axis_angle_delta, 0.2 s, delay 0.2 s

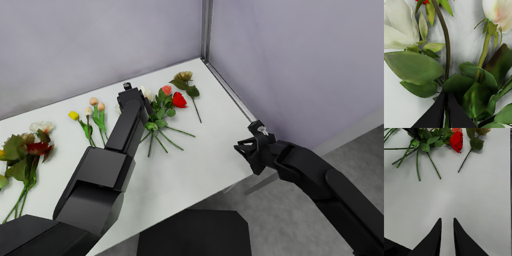R 433 -116 131, 53 56 -64, 72 -69 0, 16. L 588 236 34, 23 12 -96, 45 -90 -1, 4. Base. Camera 220 26 607, 50 1 -87, 3 -100 1

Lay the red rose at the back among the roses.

right position: 0.0 0.0 0.0; rotation: 0.65 -0.68 0.35 0.2; gripper: 1.6
left position: 0.2 -0.1 0.0; rotation: -0.21 0.93 -0.30 0.1; gripper: 0.0
base: 0.0 0.0 0.0
